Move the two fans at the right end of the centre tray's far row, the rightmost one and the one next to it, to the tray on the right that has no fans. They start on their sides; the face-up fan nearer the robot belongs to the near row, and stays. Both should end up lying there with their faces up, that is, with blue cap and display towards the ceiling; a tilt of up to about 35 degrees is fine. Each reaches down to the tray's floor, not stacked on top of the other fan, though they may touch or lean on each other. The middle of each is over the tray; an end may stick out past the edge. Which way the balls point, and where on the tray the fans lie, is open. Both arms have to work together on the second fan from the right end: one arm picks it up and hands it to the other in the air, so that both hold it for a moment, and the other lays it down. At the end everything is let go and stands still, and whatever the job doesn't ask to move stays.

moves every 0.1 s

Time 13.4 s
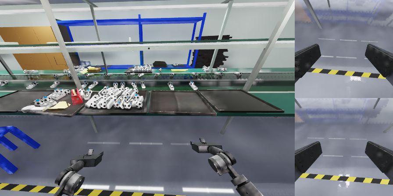C530 R596676373499568573600501501086e605634250 L397686359498567574600499503086e395637234 E500530

R500493500e500493500 L500493500e500493500 B500500499
R499487499e500486500 L494487499e498486500
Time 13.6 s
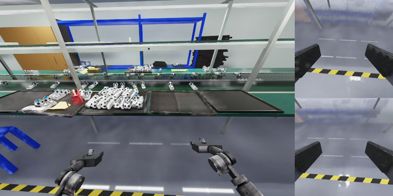C530 R596679375498568573600501502086e605637252 L398689360498567574600499504086e395640235 E500530

R499484499e500482500 L494483499e498482500
R499483499e500482500 L496483500e499482500
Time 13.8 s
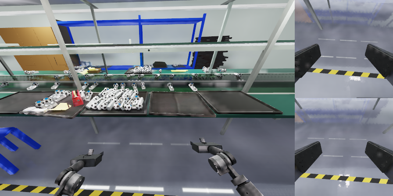C529 R597676373499568573600501501086e606634249 L399686358498567574600499503086e396636233 E500530

R499483499e499482500 L496483500e499482500
R499483499e499482500 L497483499e499482500
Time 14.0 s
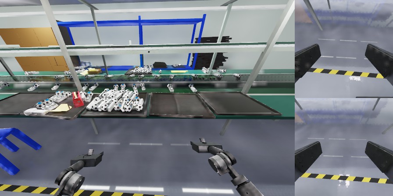C530 R596675372499568574600501501086e604633249 L397685358498567574600499503086e394636233 E500530

R499483499e500482500 L497483499e499482500
R499483499e500482500 L496483500e499482500
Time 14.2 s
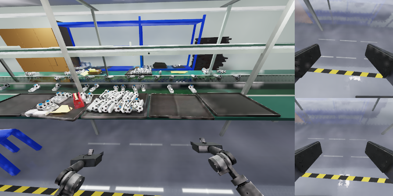C530 R598676374499568574600501501086e606634250 L400686360499567574600499503086e396637235 E500530

R498483500e500482500 L496482500e499482501
R498483500e500482500 L496482500e499482500
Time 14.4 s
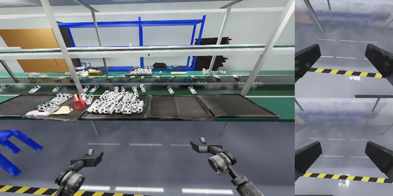C529 R597673373499568574600501501086e606632250 L399684359499567574600499503086e396634234 E500530

R499483499e500482499 L496483500e499482500
R499483499e499482499 L497483499e499482500
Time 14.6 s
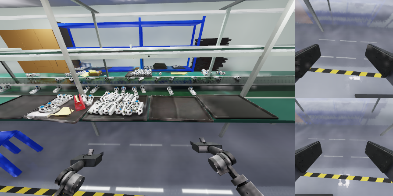C530 R598678374498568574600500502086e608637251 L400689358498567574600499504086e398639233 E500530

R499483499e499482499 L497483499e499482500
R499483499e500482500 L496483500e499482500
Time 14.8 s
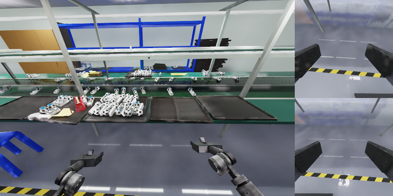C530 R596674374499568574600500501086e604633250 L397685360499567574600499503086e394636235 E500530

R500483499e500482500 L496483500e499482500
R499483499e500482500 L496482499e499482500
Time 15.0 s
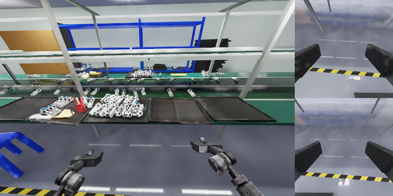C529 R596674373499568574600501500086e604632249 L398684360499567574600499503086e394635235 E500530

R499483499e500482500 L497482499e499482500
R499484499e500482500 L497484500e499482500
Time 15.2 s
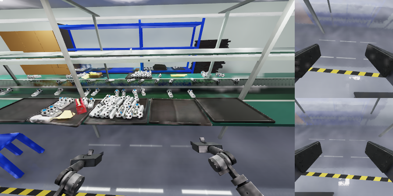C530 R597674374499568574600500501086e605632250 L398684360499567574600499503086e395635235 E500530

R499490500e500489500 L496491500e499489500
R499497500e499496500 L496497499e499496500
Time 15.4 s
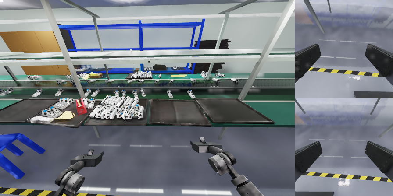C530 R597677371499568574600500501086e605635247 L398687358499567574600499503086e395638232 E500530

Re499500500 L496500499e499499500
Re500500499 L496500500e499500500
Re500500499 L497500500e499500501
L497500500
L498500500
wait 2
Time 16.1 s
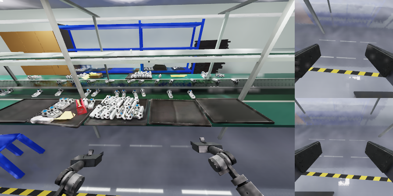C530 R597677371499568574600501501086e605635247 L398687358499567574600499503086e395638233 E500530

R494493496498499502477 L504492501498501500460
R489486492496499505477 L509484502496501500460
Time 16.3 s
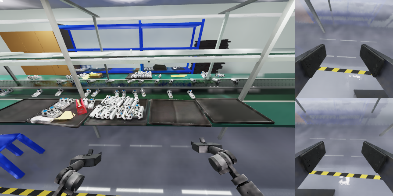C530 R595675370497570572600503501069e606635248 L398686357498569572600499503057e394638234 E500530

R479473485493498509492e518494509 L518468505494503501477
R470463479491497512500e523491515 L525456507491504501491
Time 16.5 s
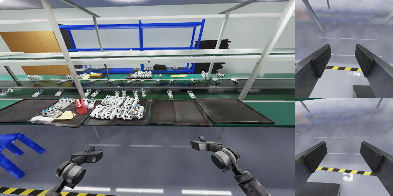C530 R590669366490573568599511503065e608634250 L402678358499573568600500501044e395637240 E500530

R467458476490496513500 L529449509490504501500
R465457475489496514500 L530447509489505501500
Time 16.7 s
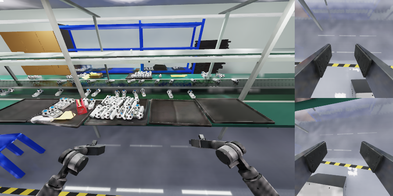C530 R583660360481577561598521504065e611632254 L409668360501579562600501497042e396635252 E500530

R465455475489496515500e507488528 L530446509489505500500
R464454476489496515500e506486530 L530445509489505500500
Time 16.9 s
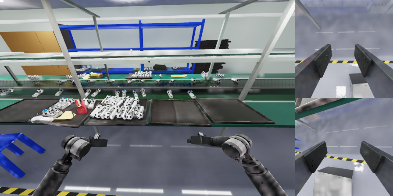C530 R575651355470579554594533504065e611630260 L415657362503584555600500494042e400630265 E500530

R466456476489495514500 L530446509489505501500
R464455476489495515500 L530445509489505501500
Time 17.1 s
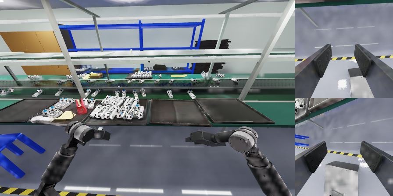C530 R568642350460580546590543504065e610627267 L421646363504588547599501490042e404622278 E500530

R464454475489496515500 L530447509490504501500
R464454475489496514500 L529448509491504501500
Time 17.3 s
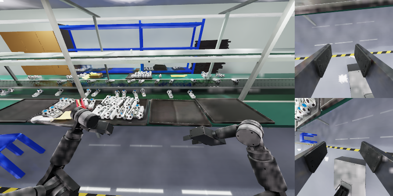C530 R560632344450578538585553502065e607624273 L428636365505592540599501486042e408613288 E500530

R464454476489496514500 L521462506493503500500e503458533
R464454476489495515500 L513474504496502500500e494469522
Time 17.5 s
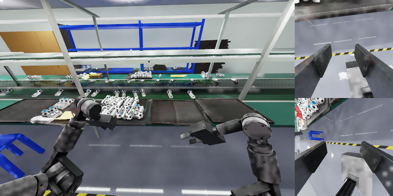C530 R552623339441575530578562499065e602621279 L432628366506593536599499484042e409604295 E500530

R465455476490495514500 L504489502
R466457476490496514500 L502495501
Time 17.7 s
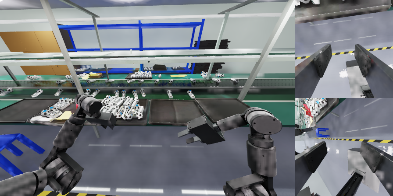C530 R545613334432570522571570496065e598617283 L433626367506593535599500484042e409602296 E500530

R475469483493497510500
R484479489496498506500 Le489496503
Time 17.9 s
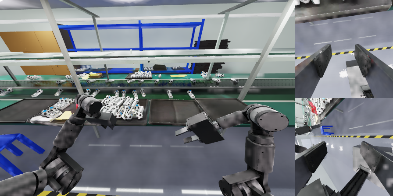C530 R540608331428567518567574494065e595615285 L433627366506594535599500484042e408602296 E500530

R493490494498499503500e504497503 Le489496503
R498497498e508499500
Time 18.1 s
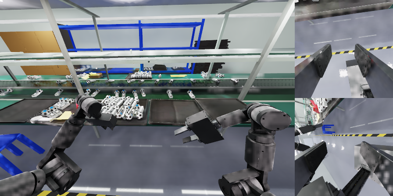C530 R539606330426565516565575493065e595615286 L433627366506594534599500484042e406602297 E500530

hold
hold
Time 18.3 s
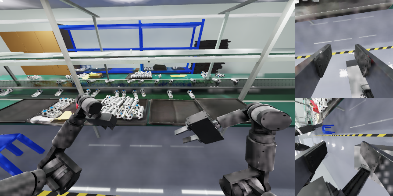C530 R539606330426565516565575493065e596615286 L433627366506594534599500484042e406602297 E500530

hold
B505499500
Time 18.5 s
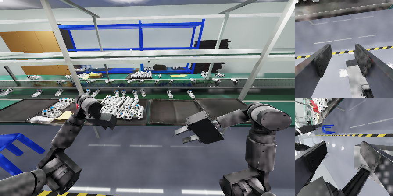C530 R539606330426565516565575493065e596615286 L433627366506594534599500484042e406602297 E500530

B509497500
B514496500
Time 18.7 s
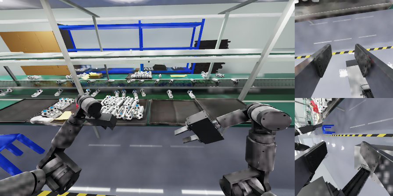C530 R539606330426565516565575493065e596615286 L433627366506594534599500484042e406602297 E500530

B517495500
B519494500
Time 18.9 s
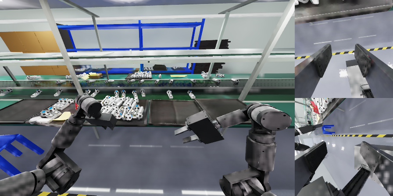C530 R538606330426565516565575494065e595615286 L431627366506594534599500484042e405602296 E500530

B519494500
B519494500
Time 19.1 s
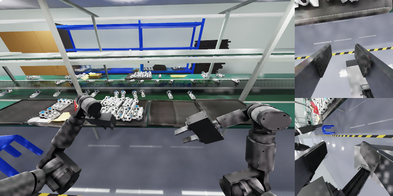C530 R536604336426565516565575494065e593613293 L429626372506594534599500484042e403600302 E500530

B519494500
B519494500
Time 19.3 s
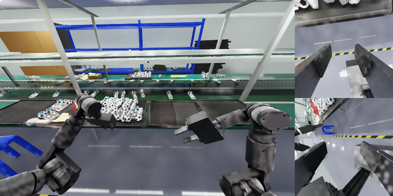C529 R538605332426565516565575494065e595614289 L432626368506594534599500484042e405601298 E500530

B519494500
B519494500
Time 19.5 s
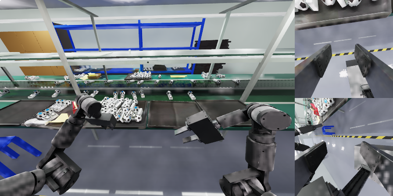C530 R539604333426565516565575493065e596613289 L433626369506594534599500484042e406600300 E500530

B519494500
B518494500
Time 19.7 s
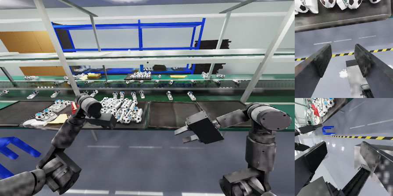C530 R539606331426565517565575493065e595615287 L433627368506594534599500483042e405602299 E500530

B518494500
B518494500
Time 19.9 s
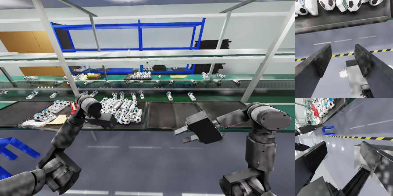C529 R540603333426565516565575494065e597612290 L433624368505594534599500485042e407599299 E500530

B519494500
B519494500
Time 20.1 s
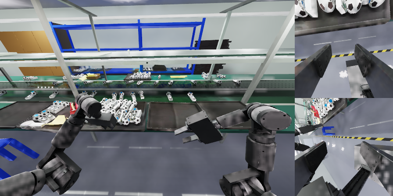C530 R540605334426565516565575494065e597614290 L433626370506594534599500484042e407601300 E500530

B519494500
B519494500
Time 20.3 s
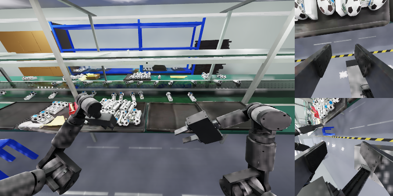C529 R540605332426565515565575494065e598614289 L434626367505594534599500485042e408600298 E500530

B519494500
B519494500
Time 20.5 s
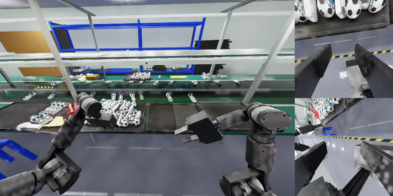C530 R540606333426565516565575494065e597615289 L433628368506594534599500484042e407602299 E500530

B519494500
B518494500
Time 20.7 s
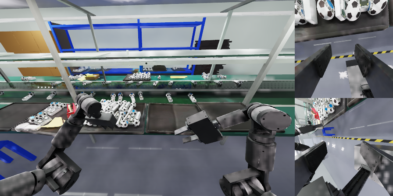C529 R543609334426565516565575493065e599618290 L436630370506594534599500484042e409605300 E500530

B518494500
B518494500
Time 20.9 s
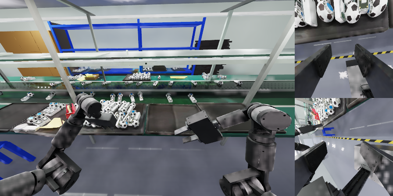C530 R544603335426565516565575493065e600612291 L437625371506594534599500484042e411599302 E500530

B519495500
B519495500
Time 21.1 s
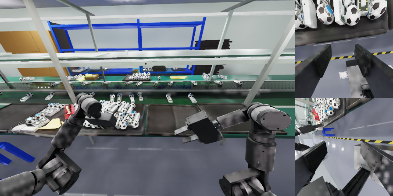C530 R542608336426565516565575494065e599617293 L435629371505594534599500485042e409603302 E500530

B519494500
B519494500
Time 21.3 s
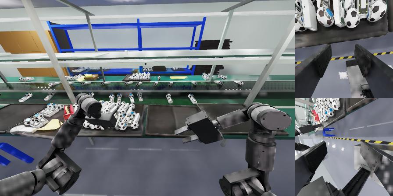C530 R539604332426565516565575493065e596613288 L433625368506594534599500484042e406600299 E500530

B519494500
B519494500
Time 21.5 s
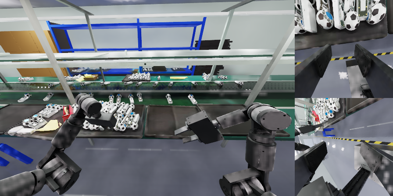C530 R540605332426565516565575493065e597614288 L434626368506594534599500484042e407601299 E500530

B519494500
B519494500
